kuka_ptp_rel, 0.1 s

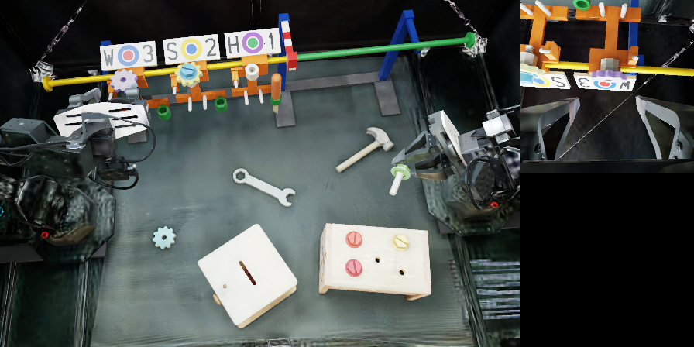R joints 4 -63 51 1 49 -62, -17 -243 268, -7 79 -61, -43 -58 -70, 25. L joints -13 -30 29 56 100 79, 144 270 327, 83 -1 -56, -3 100 -6, 62. Camera -309 23 1003, 37 -1 -93, -6 -100 -2

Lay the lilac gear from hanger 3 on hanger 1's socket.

R: PTP_REL {A1 0.11, A2 0.00, A3 0.00, A4 -0.10, A5 0.00, A6 0.09}
R: GRIP(0.0)
L: PTP_REL {A1 0.07, A2 0.00, A3 0.90, A4 0.42, A5 -0.47, A6 -0.04}
L: GRIP(63.6)
